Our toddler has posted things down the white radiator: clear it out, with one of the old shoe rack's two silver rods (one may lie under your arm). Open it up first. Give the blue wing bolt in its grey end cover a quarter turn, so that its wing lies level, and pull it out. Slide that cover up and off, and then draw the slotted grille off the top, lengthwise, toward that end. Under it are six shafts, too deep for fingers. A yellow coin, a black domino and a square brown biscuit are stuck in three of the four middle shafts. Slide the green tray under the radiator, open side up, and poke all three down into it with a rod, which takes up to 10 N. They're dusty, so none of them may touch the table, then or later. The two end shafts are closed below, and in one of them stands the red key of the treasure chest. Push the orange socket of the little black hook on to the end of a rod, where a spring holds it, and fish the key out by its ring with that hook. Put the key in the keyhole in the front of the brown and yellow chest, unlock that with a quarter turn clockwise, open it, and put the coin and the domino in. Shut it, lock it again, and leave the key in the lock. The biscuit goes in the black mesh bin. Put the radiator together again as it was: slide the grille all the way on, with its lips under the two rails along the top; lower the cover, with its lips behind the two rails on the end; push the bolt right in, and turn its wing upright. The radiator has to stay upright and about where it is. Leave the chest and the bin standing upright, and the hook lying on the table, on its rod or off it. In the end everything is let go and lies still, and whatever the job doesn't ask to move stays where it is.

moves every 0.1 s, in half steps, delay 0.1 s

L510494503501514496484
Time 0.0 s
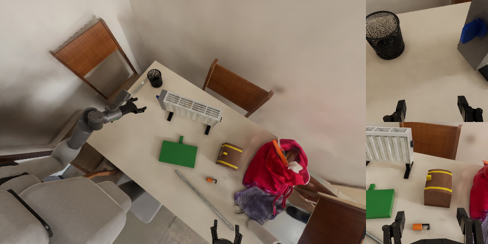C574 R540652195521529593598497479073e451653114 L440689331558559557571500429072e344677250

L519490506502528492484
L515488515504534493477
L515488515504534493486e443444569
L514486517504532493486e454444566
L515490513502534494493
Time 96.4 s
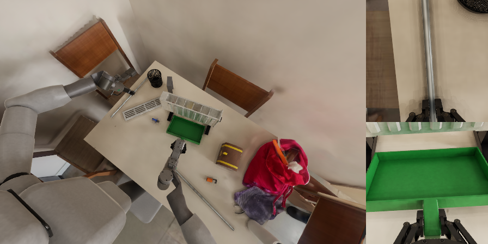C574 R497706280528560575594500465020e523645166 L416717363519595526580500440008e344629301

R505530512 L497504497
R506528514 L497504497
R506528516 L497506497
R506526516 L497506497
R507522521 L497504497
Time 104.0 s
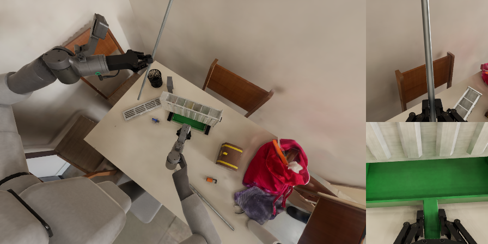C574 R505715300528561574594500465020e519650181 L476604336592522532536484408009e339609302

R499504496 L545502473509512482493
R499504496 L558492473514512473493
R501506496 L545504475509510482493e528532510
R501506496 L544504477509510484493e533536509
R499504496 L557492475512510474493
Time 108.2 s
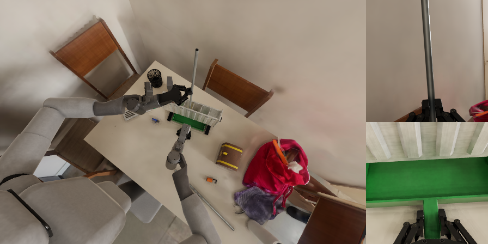C574 R505715300528561574594500465020e519650181 L511628318594468514515501401008e368639303

R499506496 L500548500
R501506496 L501536498
R501504496 L501522498
R499504496 L501522498
R499506496 L499520498
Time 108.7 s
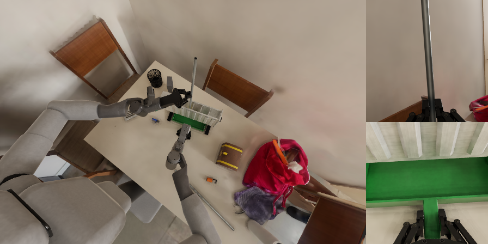C574 R505715300528561574594500465020e519650181 L511636319594468514515500401008e369642301

R501506496 L499520498
R499504496 L499520498
R499504496 L501520498
R499506496 L501520498
R501506496 L501524498
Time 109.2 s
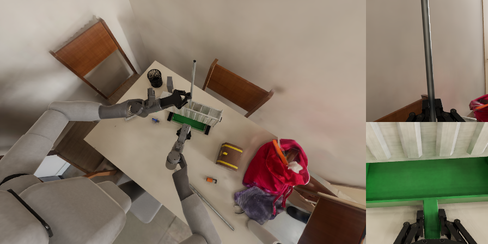C574 R505715300528561574594500465020e519650181 L511638319594468514515500401008e370643301

R501504496 L499528498
R499504496 L499528498
R499506496 L501526496
R501506496 L501528498
R501504496 L499480498
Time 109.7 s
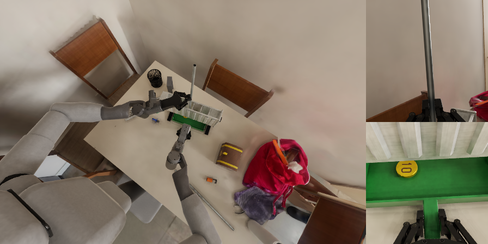C574 R505715300528561574594500465020e519650181 L511643319594468514515500401008e370644300

R499504496 L499430498
R499506496 L498392499e485478510
R499506496 L499390498e489482509
R499504496 L498392499
R501504496 L498392499
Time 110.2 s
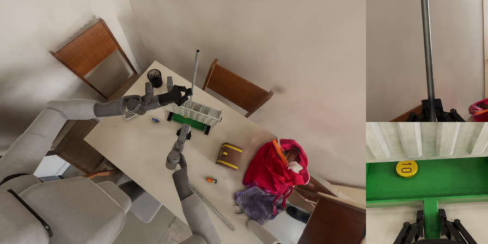C574 R505715300528561574594500465020e519650181 L511626318594470514515500401008e368641302

R501506496 L498390499
R499506496 L499392498
R499504496 L497432497
R501504496 L496474499e501502498
R499506496 Le501510496
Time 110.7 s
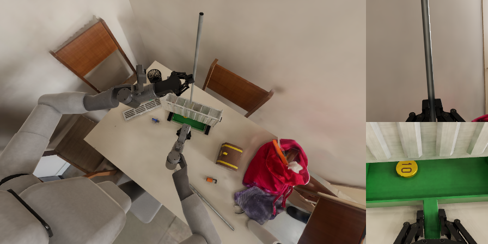C574 R505715300528561574594500465020e519650181 L511605318594468514515500401008e368633305

R499506496
R499504496
R501504496
R501506496
R499506496
R499504496
R501504496
R501506496
R499506496
R499504496
R499504496 L526500489
R501506496 L554500478
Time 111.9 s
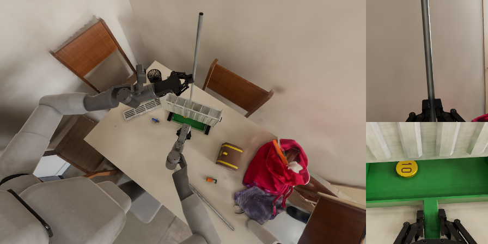C574 R505715300528561574594500465020e519650181 L511605318594469514515500401008e369635304

R501506496 L557518477
R499504496 L544538486
R499504496 L522564496
R501506496 L508576500
R499506496 L501568504
